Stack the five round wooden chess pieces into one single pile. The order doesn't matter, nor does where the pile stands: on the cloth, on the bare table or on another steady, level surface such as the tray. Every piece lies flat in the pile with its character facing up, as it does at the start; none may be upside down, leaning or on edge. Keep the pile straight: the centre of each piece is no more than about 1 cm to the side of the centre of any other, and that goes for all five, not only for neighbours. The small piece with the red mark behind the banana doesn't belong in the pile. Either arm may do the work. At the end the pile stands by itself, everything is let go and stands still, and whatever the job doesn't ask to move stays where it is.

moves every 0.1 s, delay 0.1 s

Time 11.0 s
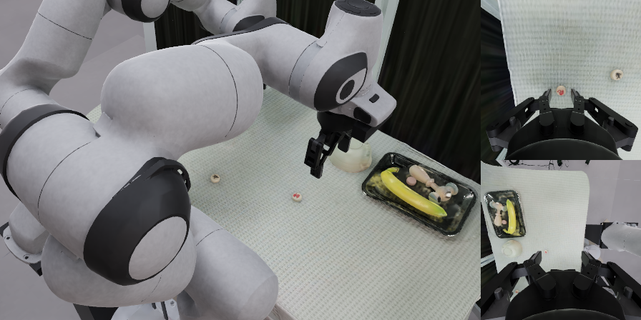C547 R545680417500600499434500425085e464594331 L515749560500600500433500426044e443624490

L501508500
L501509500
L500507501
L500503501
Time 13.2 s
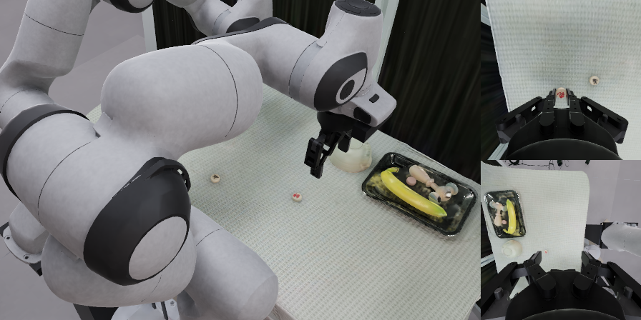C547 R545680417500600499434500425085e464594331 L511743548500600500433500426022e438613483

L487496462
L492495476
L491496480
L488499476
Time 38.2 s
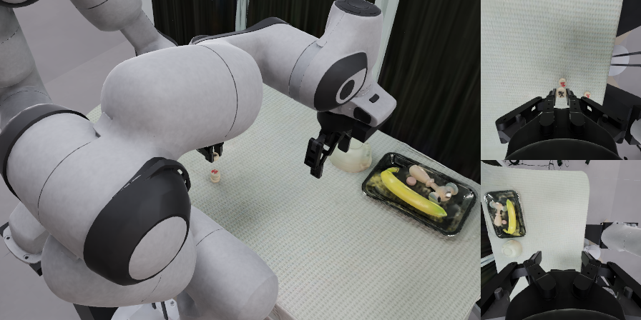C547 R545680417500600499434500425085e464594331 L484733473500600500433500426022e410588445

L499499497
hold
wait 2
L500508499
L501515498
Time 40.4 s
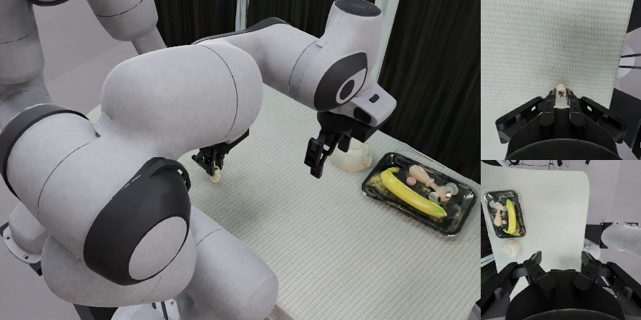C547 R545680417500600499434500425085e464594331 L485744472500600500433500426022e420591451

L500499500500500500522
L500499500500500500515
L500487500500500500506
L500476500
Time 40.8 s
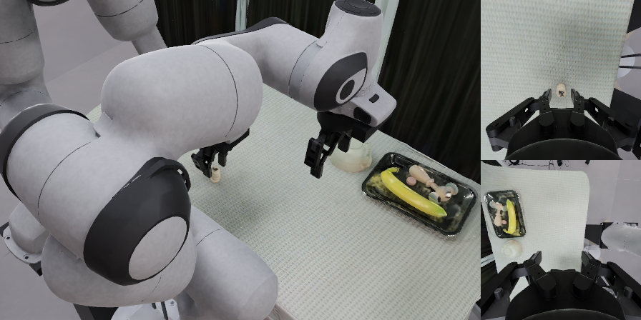C547 R545680417500600499434500425085e464594331 L485743472500600500433500426044e418590450

L485478495501495502500
L469490489502489503500
L470500489502490503500
L475503491503491502500
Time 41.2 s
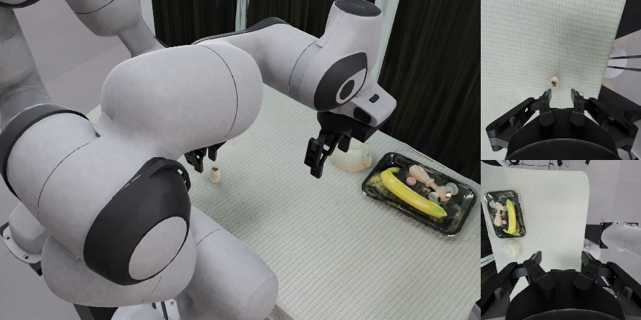C547 R545680417500600499434500425085e464594331 L476737469497600502442500419044e409587444

L476506492502491503500
L472509491502491503500
L484504495501495501500
L490504497502496501500
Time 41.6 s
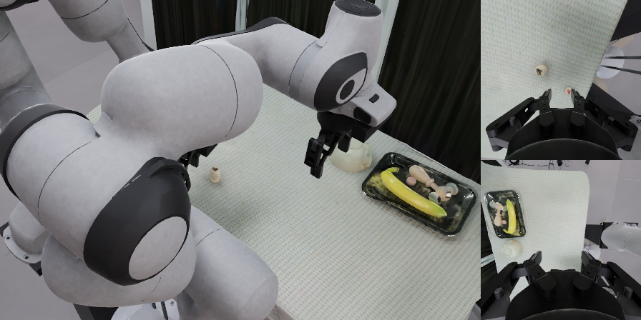C547 R545680417500600499434500425085e464594331 L467739466493600503451499413044e407587442

L491507497501495501500
L488510496501495501500
L491508497501496500500
L493505498501497501500
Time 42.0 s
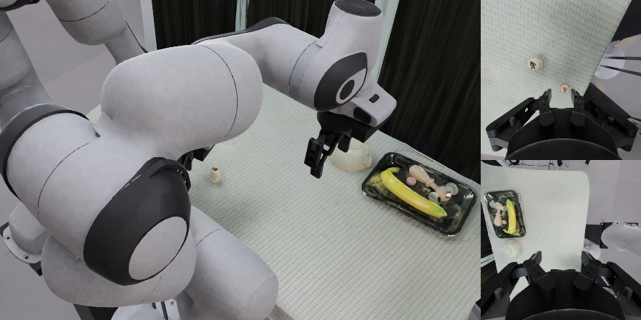C547 R545680417500600499434500425085e464594331 L463742465491599504458500409044e407587442

L495504498
L495505498500498501500
L494505498500497501500
L494505498
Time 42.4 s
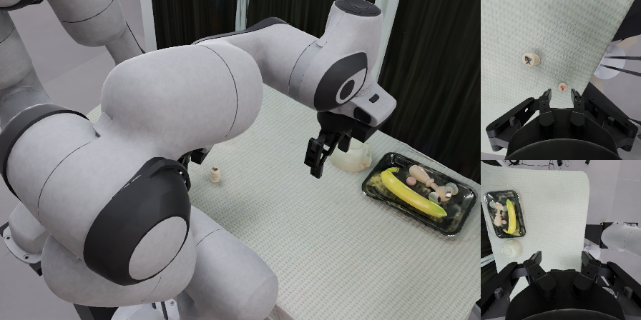C547 R545680417500600499434500425085e464594331 L461744464489599504461499408044e408587443

L496503499501499500500
L498502499
hold
hold
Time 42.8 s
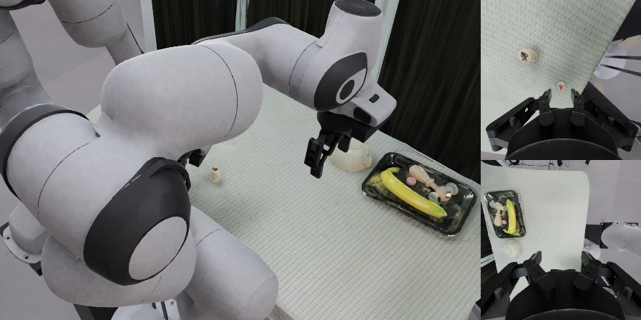C547 R545680417500600499434500425085e464594331 L460745464489599505462500408044e409587444

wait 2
L501506500
L501510500
L502512500
L502509500
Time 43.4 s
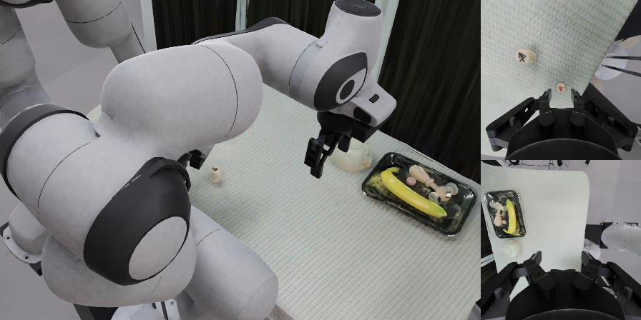C547 R545680417500600499434500425085e464594331 L460748464489599504462500408044e412588446

L501504500
L500505501
L500506501
L500508501
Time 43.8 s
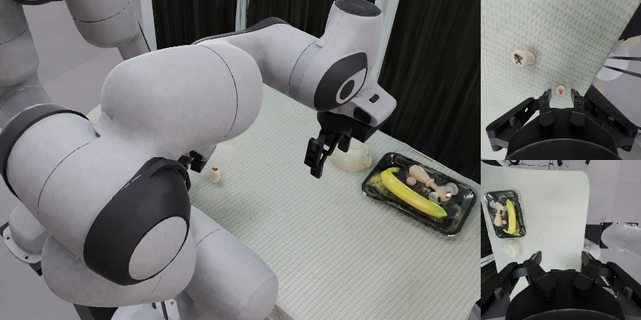C547 R545680417500600499434500425085e464594331 L461750464489599505462500408044e416589450

L500506501
L500503501
hold
hold
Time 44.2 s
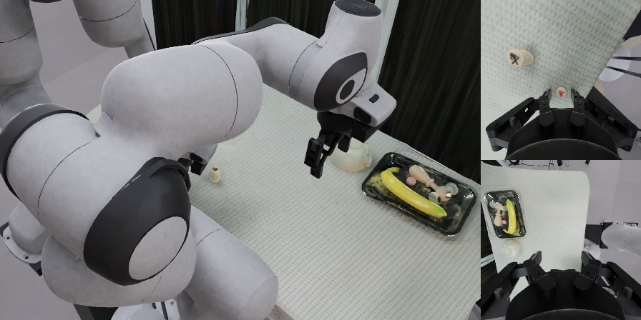C547 R545680417500600499434500425085e464594331 L461752464489599505462500408044e418590453

hold
hold
L500500500500500500460
L500500500500500500460
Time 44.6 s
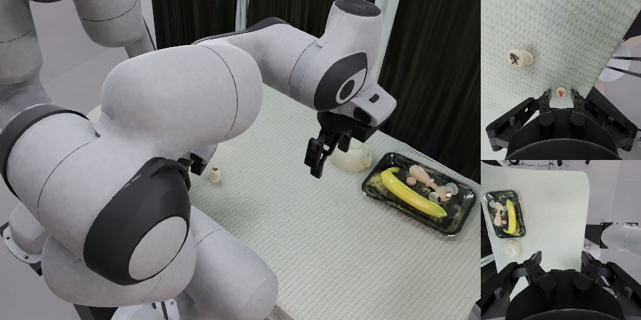C547 R545680417500600499434500425085e464594331 L461752464489599505462500408041e418590453

L500500500500500500460
L500500500500500500468
L500499500500500500477
L500499500500500500478
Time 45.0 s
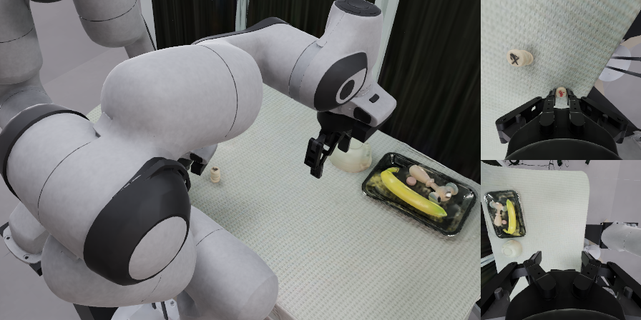C547 R545680417500600499434500425085e464594331 L461752464489599505462500408022e417590452

L500493500500500500478
L500488500500500500478
L512479505
L525474510
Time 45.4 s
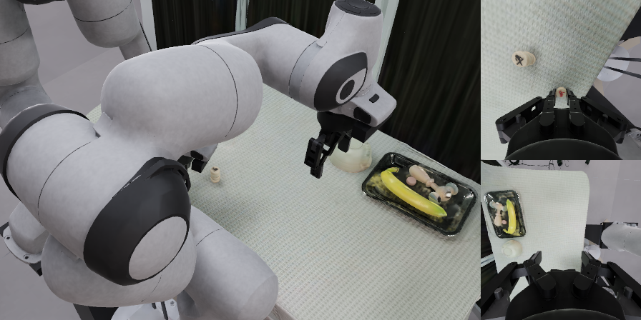C547 R545680417500600499434500425085e464594331 L462748464489599505462501407022e414589448

L534472512
L533473511
L530475511
L531474512
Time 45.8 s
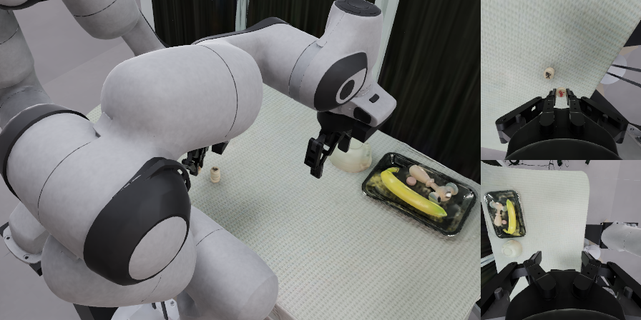C547 R545680417500600499434500425085e464594331 L476736469489599505462501408022e410587444

L523479509
L516485506
L505494502
L501498500
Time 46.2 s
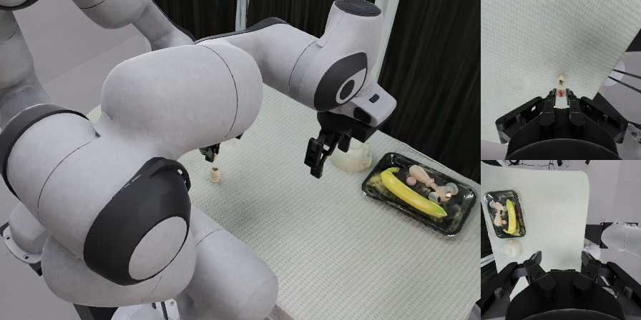C547 R545680417500600499434500425085e464594331 L484730472489599505462501408022e410587444

hold
hold
hold
hold
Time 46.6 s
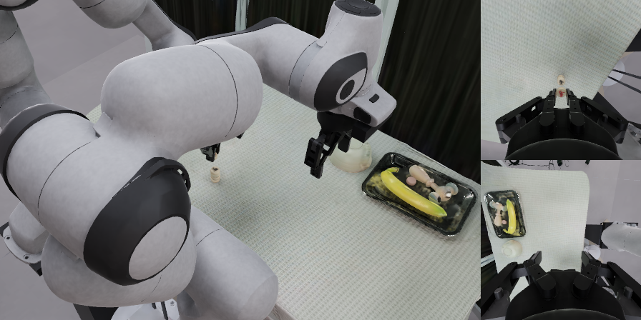C547 R545680417500600499434500425085e464594331 L484730472489599505462500408022e411588444

L501508499
L502515499
L503519499
L503515501
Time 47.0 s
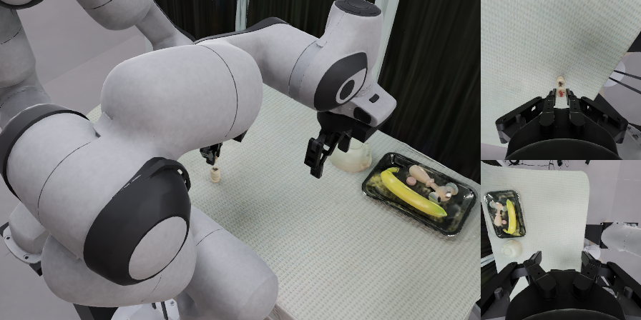C547 R545680417500600499434500425085e464594331 L484735471489599504462500408022e413588446

L502509502
L501508501
L501506501
L501505501
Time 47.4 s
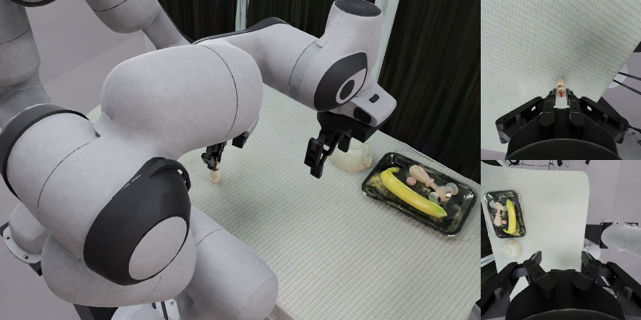C547 R545680417500600499434500425085e464594331 L485738471489599504462500408022e417589449

L501505502
L500508501
L501508501
L501505501
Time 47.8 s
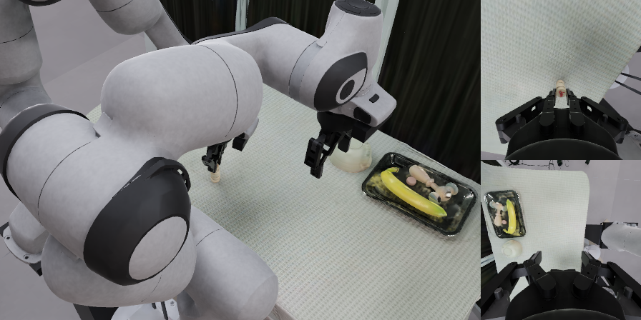C547 R545680417500600499434500425085e464594331 L485740471489599504462500408022e418590451

hold
hold
hold
L500500501500500500529
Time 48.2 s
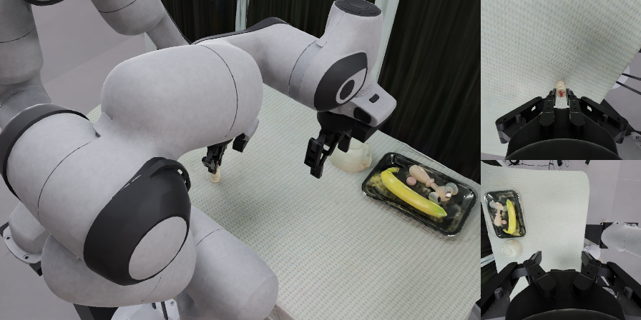C547 R545680417500600499434500425085e464594331 L485741472489599505462500408022e419590451

L500500501500500500529
L500500501500500500529
L500500500500500500521
L500489500500500500512
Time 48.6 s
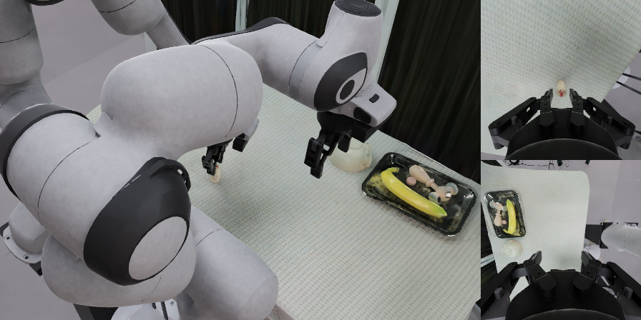C547 R545680417500600499434500425085e464594331 L485741472489599505462500408047e418590450

L500478500
L499464500
L498458498
L498463497
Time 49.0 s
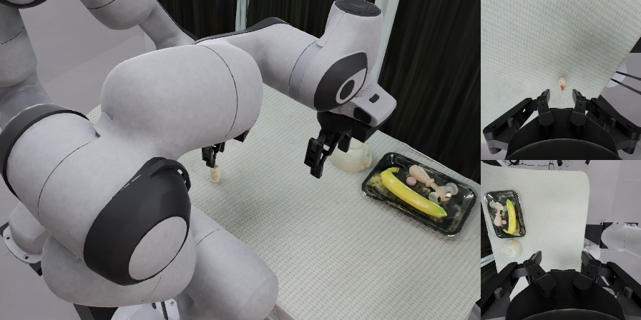C547 R545680417500600499434500425085e464594331 L485729472489599505462501408051e411588444

L499469497
L499485498
L499495499
L499502499
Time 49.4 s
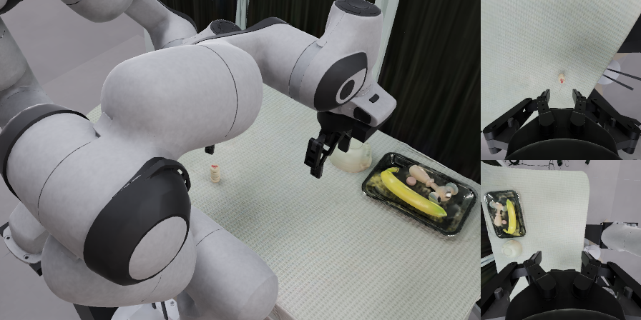C547 R545680417500600499434500425085e464594331 L485721472489599505462500408051e404586439

hold
hold
hold
hold
hold
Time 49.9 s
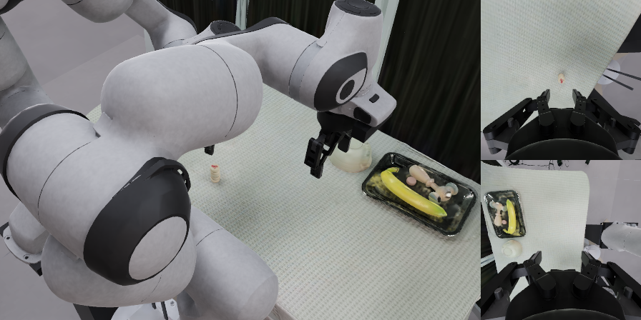C547 R545680417500600499434500425085e464594331 L485721472489599505462500408051e404586439

hold
hold
hold
hold
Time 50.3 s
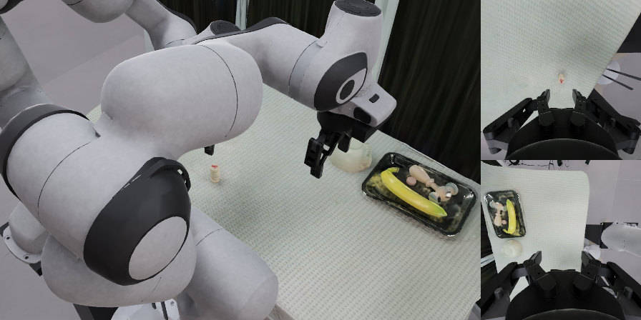C547 R545680417500600499434500425085e464594331 L485721472489599505462500408051e404586439

hold
hold
hold
hold
